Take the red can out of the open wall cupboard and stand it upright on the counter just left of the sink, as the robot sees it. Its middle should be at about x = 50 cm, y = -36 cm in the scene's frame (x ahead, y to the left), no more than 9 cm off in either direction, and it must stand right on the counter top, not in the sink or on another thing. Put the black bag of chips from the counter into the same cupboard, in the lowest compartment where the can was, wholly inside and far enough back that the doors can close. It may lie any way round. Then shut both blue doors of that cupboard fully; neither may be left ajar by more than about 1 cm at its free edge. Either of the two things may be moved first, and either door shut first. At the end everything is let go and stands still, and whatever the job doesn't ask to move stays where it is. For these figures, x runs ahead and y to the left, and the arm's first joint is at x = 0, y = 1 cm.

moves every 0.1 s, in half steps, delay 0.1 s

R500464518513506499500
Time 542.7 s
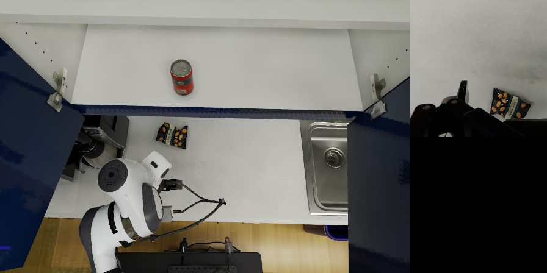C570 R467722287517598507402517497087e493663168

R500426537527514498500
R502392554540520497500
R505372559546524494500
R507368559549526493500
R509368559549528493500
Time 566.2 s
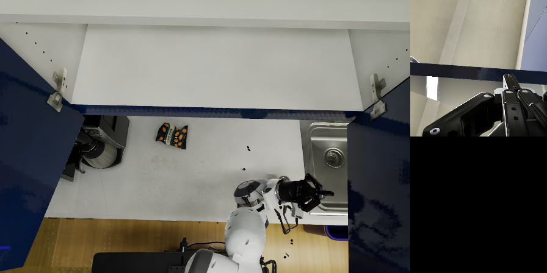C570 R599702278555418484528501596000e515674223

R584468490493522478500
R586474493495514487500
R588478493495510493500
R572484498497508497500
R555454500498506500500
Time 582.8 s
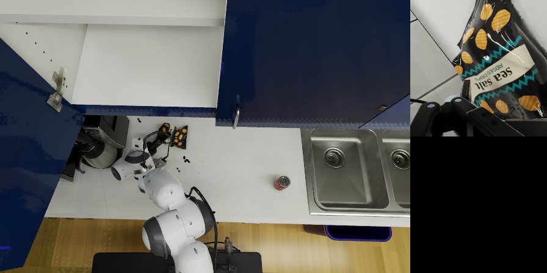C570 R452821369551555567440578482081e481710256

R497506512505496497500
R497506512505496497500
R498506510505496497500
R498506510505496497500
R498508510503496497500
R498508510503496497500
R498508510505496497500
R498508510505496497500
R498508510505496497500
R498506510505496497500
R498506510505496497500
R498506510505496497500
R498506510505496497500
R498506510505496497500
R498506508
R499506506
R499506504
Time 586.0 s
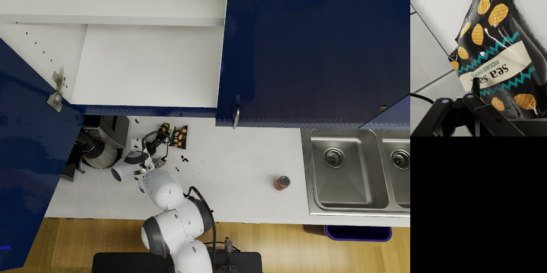C570 R451822370550553569442579481063e480711257

R490518490502502502487
R491522488502504502492
R491522488502504502486
R491522488502504502487
R493522486502504502485
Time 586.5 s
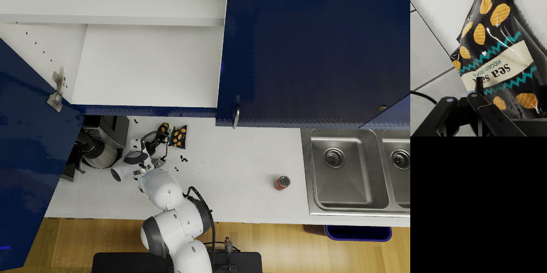C570 R450822370549553569442579481057e479711257

R495522487
R495522487
R495522487
R495522487
R495522487
R495522485
R495522485
R497522485
R497522485
R497522485
R497522485
R497522485
R497522485
R497522485
R497522485
R497522485
R497512487
R498502489
R500494492
R501486494
R501474494
R501464494
R502452492
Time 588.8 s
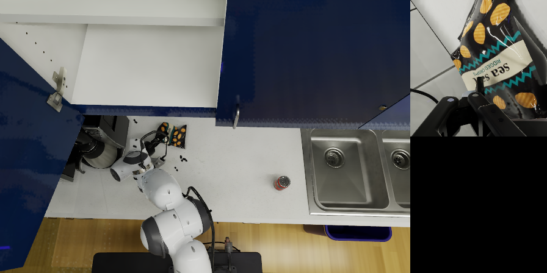C570 R450822371549552570442580481055e479711257

R502442490
R503434486
R504430482
R505444479496502501490
R508460475494502501490
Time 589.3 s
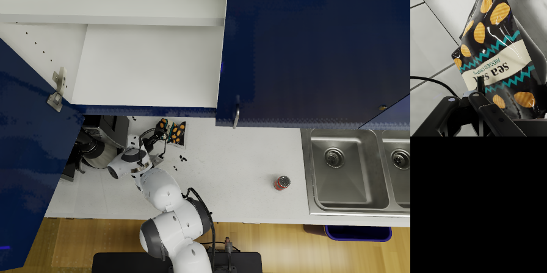C570 R449814373549551571441579484054e479709255

R511476472494502501490
R512486472492502500490
R511490472494502501490
R510488474494502501490
R508488475494502501490
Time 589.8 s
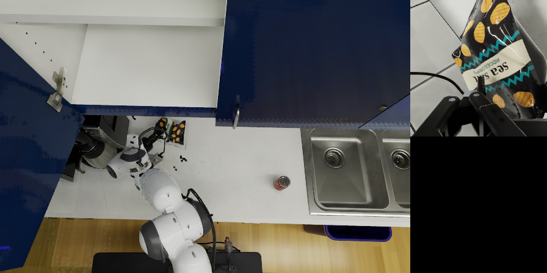C570 R449812373549551570441579484054e479707255

R508486475494502501490
R508486475494502501490
R508486475494502501490
R508486475494502501490
R508486475494502501490
R509484479
R507486485
R506492491
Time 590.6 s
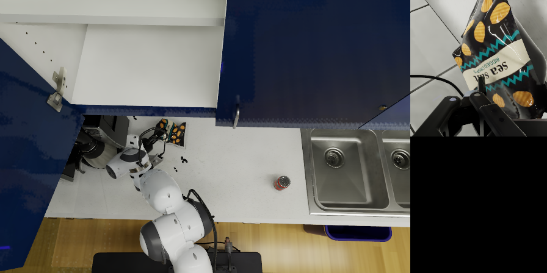C570 R449811370550553569441579482053e480705254

R503498495
R501502496
hold
hold
hold
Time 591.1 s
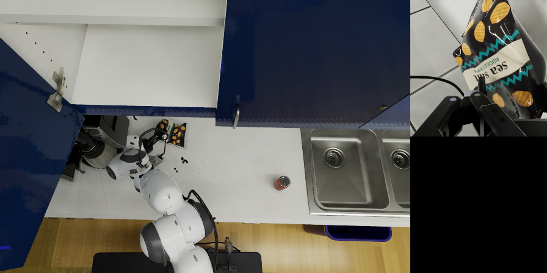C570 R450810369550553569441579482052e481703253

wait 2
R501458476
R499418451500498500490
R498380428
R501354414500494498490
R505346405503494497490
R508348399503494497490
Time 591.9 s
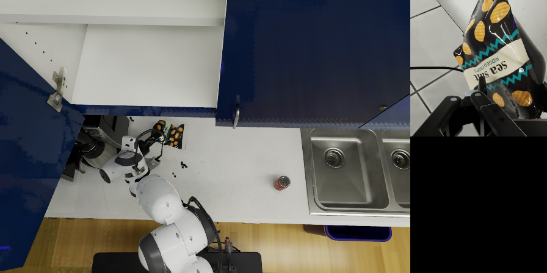C570 R448796362548554569440578481051e482692245

R510354400500494498490
R510358400500494498490
R509356404500494498490
R507354407502494498490
R506354409502494498490
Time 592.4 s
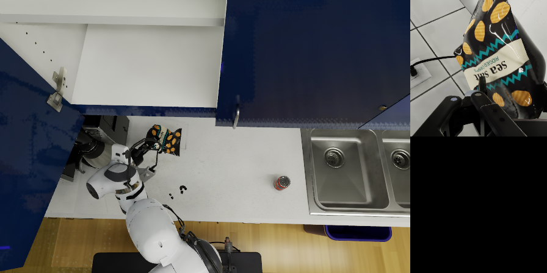C570 R448770345547554570442578479051e485673223

R504352411502492500490
R504350411502492500490
R503348413504492501490
R501346412504492499490
R499348414504492499490
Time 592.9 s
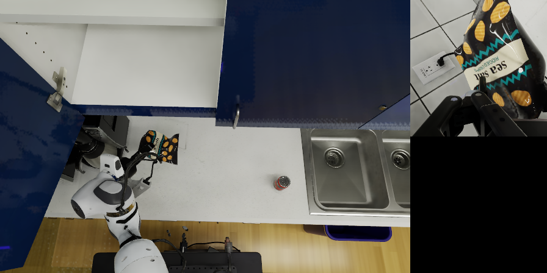C570 R448745329545555570442578477051e486663197

R497348413504492499490
R495348415504492501490
R499344422504492501490
R504340427504492501490
R513338435502492500490
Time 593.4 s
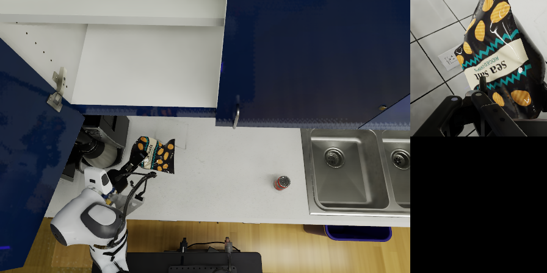C570 R447719314542554573443578475050e488663171

R515336442502492500490
R519334453502492500490
R521330464500492500490
R523330479500492500490
R525330487498490500490
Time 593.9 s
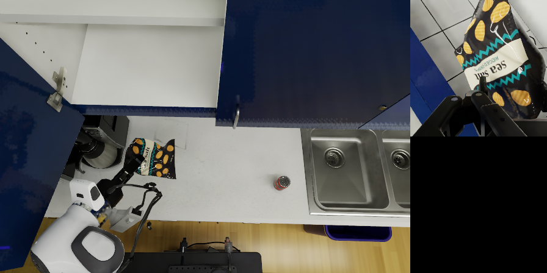C570 R452691304539552576445579474050e493666155

R527330500498490502490
R529332507496490501490
R531336527496490501490
R531342546496490501490
R522376575496492501490
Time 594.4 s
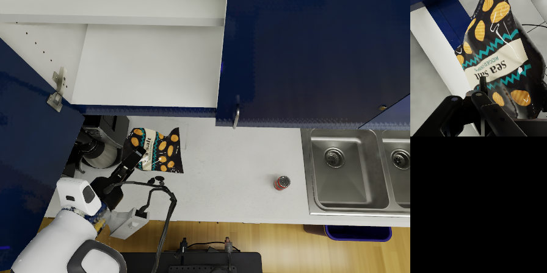C570 R459662301535551579447580472050e496667154

R512410599496494501490
R505438616493496503490
R498462600493498503490
R497472606
R498480608
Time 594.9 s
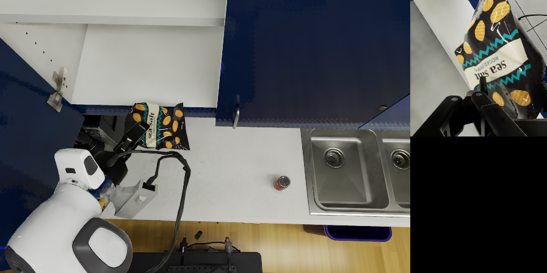C570 R463649313532552579447579469050e495663165

R498482616
R499482602
R500484609
R500484617
R502484626
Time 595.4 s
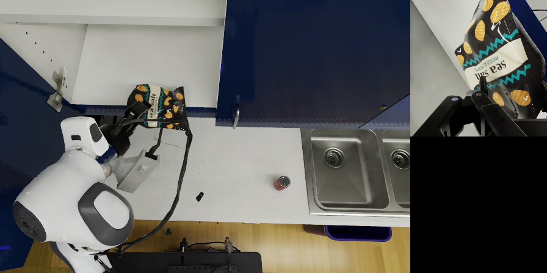C570 R463650326531555578446578467050e493662177

R502484611
R503486615
R502486619
R504486628505500497490
R503486612
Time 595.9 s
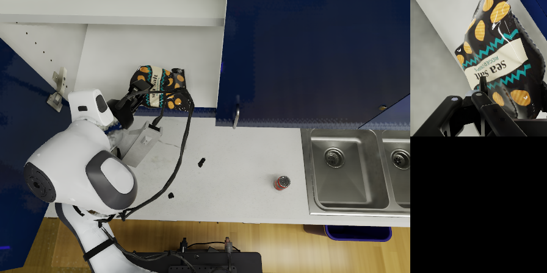C570 R463650341531555577446577466050e491662190

R503498613
R502506607
R501510603
R502510593505500497490
R503514577505500497490
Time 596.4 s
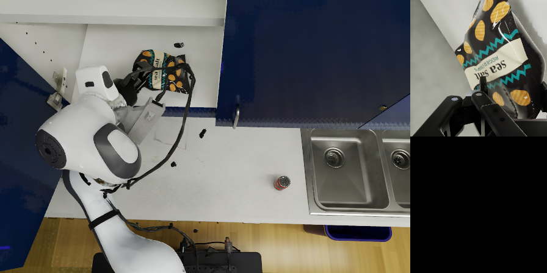C570 R463653355530555577446577466050e489664203

R503514560505500497490
R505514548505500497490
R505512542505502497490
R506512538505502497490
R504514536507502497490
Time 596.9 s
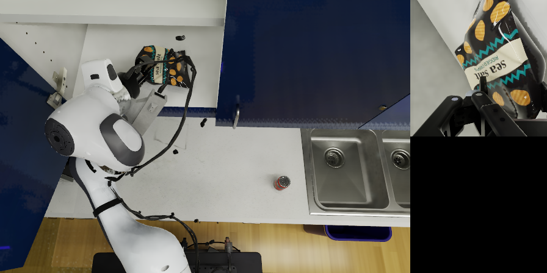C570 R463657361530556577447577465050e489665208

R504516536507502497490
R507518534507502497490
R507516530507504497490
R506516528504504499490
R504514526504504499490
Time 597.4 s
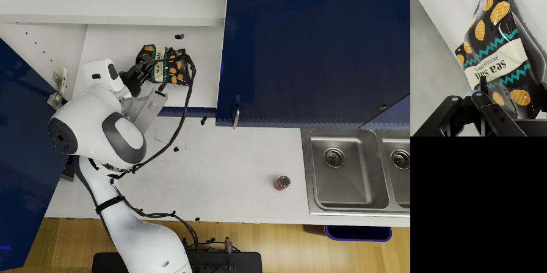C570 R463658362530555578448578465050e489666209

R505514524504504501490
R505514524504504501490
R505514524504504501490
R505514524504504501490
R505514524504504501490
R503514521504504501490
R502514517
R499512512
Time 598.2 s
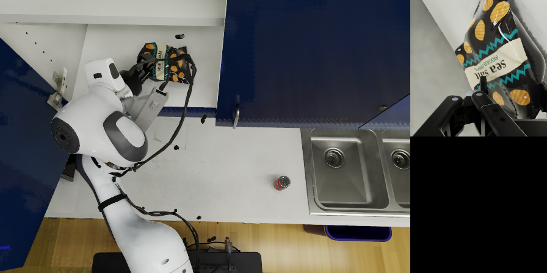C570 R464658364531553579448579467049e489666209

R498512508
R497512505
R497510505
R497510505
R497510505
R497512505
R497510505
R499514506498502502514
R500518508498502502506
R505514513498502502520
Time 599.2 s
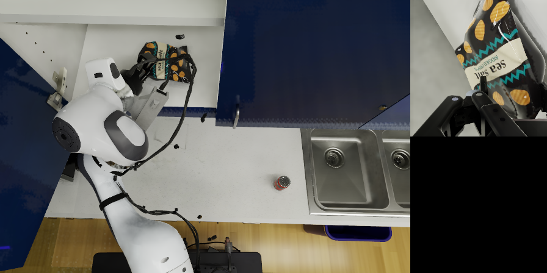C570 R464659365531552579448579468053e489666210

R511504515498502502513
R515492516500502502526
R514486518500502502517
R499486487500500502514
R483486455498500500508
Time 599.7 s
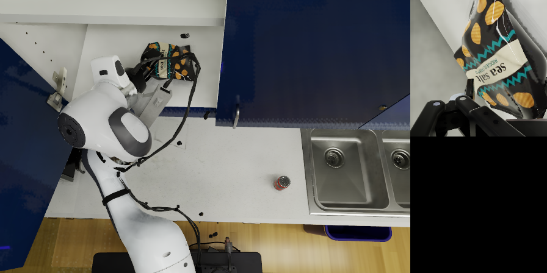C570 R466660367532553579447579469079e489666211

R468486425
R461480399
R461476381
R476478396
R481480393
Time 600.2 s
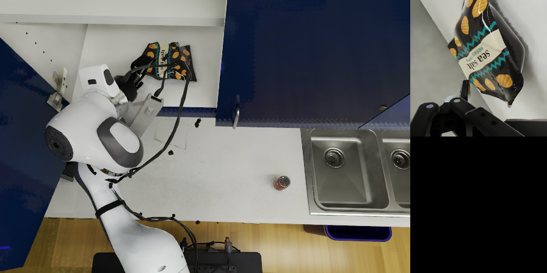C570 R460658359530552580448579468083e489665205

R483484394
R479484386
R483488404
R480490397498500500500
R479494393500500500500
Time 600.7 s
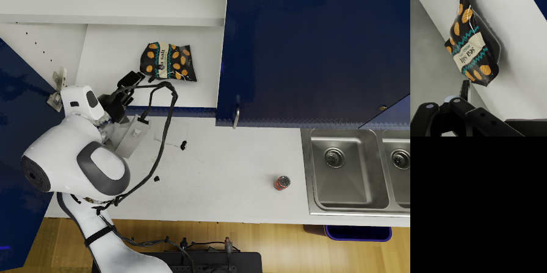C570 R455655345531552580448579469083e490662194

R477496384500500498500
R483498402
R486512400505502497484
R490528401511500496484
R487540395516500493486
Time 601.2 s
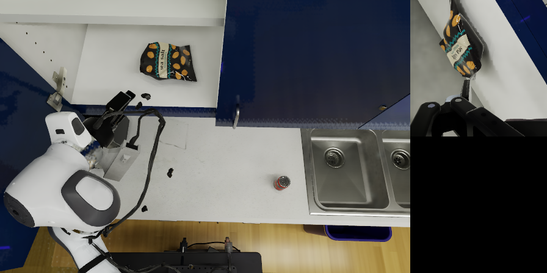C570 R451655332530550581449580470077e491662182

R493528414516500493495
R495534415521498490483
R496538417525498489483
R495548415527496488483
R500536428523498491490
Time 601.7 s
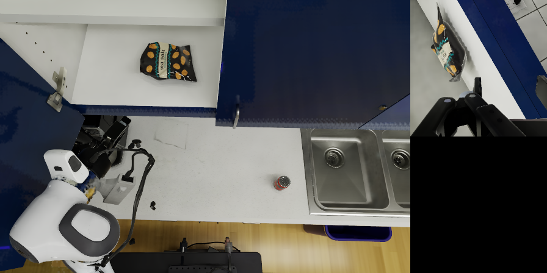C570 R447664320531541586452585477056e493663168

R501536424525498491482
R501534422527498490483
R499538416531496489485
R501526431525498491495
R502526427525498489483
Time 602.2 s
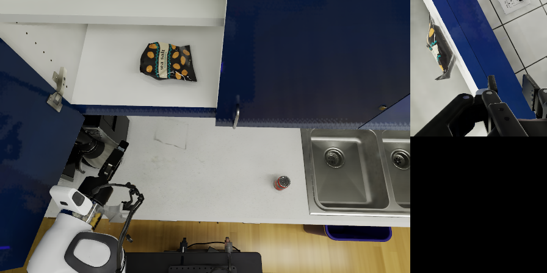C570 R444675309530528591457589487033e495667154

R502526427529498490483
R497528423531498489484
R500520434526500492492
R502514439525500491483
R502502447522500493483
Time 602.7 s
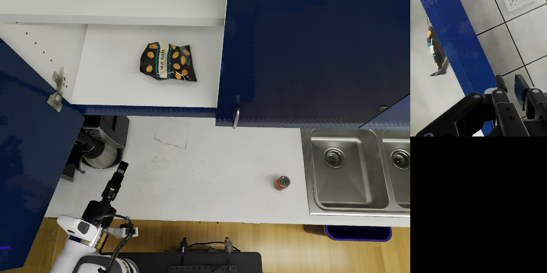C570 R443686299530516594461592497015e494672143

R500498453522498493485
R497494458520498492495
R498490465520500494500
R497484469517500496500
R496480472515500495500
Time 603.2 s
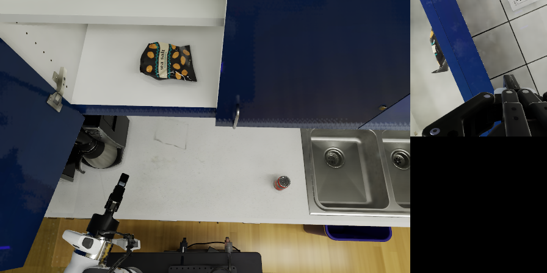C570 R442692292529508595464593504000e494676136

R497478475515500495500
R495478476515500495500
R495478476515500495500
R497474479513500495500
R498470483513500497500
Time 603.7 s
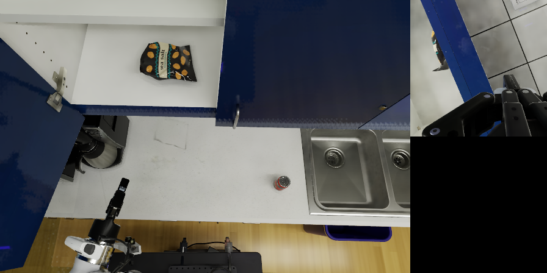C570 R442694290529504596465593507000e494679133

R497466487511500496500
R496464489511500498500
R494466490509500498500
R494466490509500498500
R494466490509500498500
R494466490509500498500
R494466490509500498500
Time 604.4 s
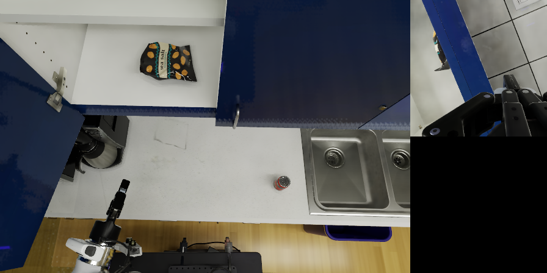C570 R442694289529503596465593508000e494679132

R494468490509500498500
R495474495507500497500
R496484499
R496490501
R495494503
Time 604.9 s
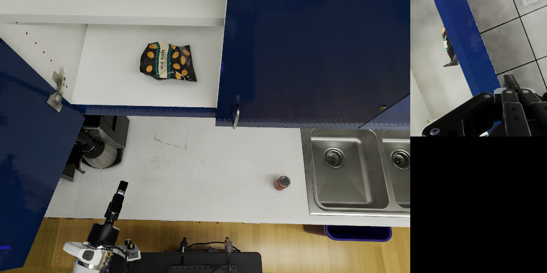C570 R442691287529499596466593511000e493681130

R495494503
R495494503
R497494503
R497494503
R497496503
R497498503
R495498503
R495498503
R497500503
R497500503
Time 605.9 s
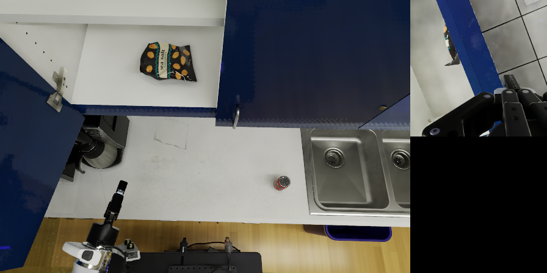C570 R442690287529498596466593512000e492681130

R497502503
R497502503
R474506504510508492500
R449512507522514484500
R430516511533520479500
R419520514536524475500
R416520520538524476500
R416516520538524478500
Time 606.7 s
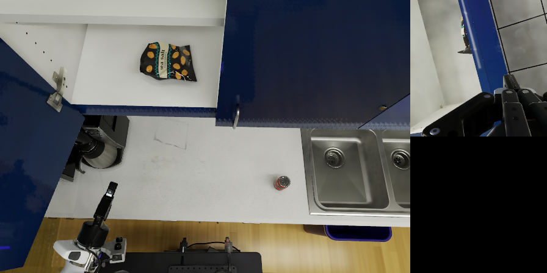C570 R433692287536478591481593530000e478682133

R414512519537524480500
R414508517537524480500
R415504514537524480500
R416502510539524480500
R415498505542524479500
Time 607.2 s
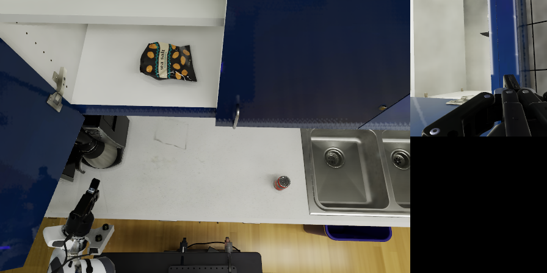C570 R418698290541452577502585552000e452687146

R410494498546526478500
R405492495544524479500
R397492491539522482500
R398488489534522485500
R394476488525518491500
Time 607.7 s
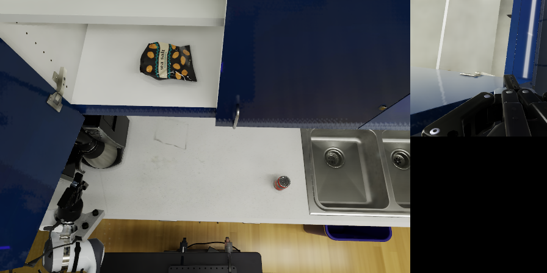C570 R402700295540431561520571568000e431703157

R394466488517514498500
R394456490512512503500
R426458483509510506500
R453426479506510508500
R479396475506508508500
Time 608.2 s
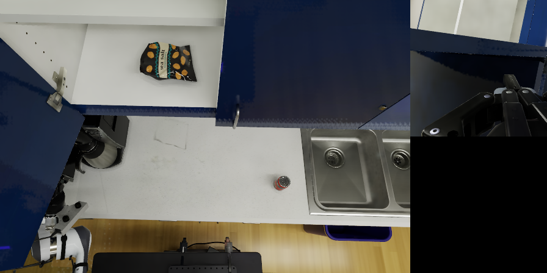C570 R385698298537424554526564572000e423716164

R507370469505510507500
R524354465503508507500
R552386460497508505500
R576424456491508504500
R590460455489508504500
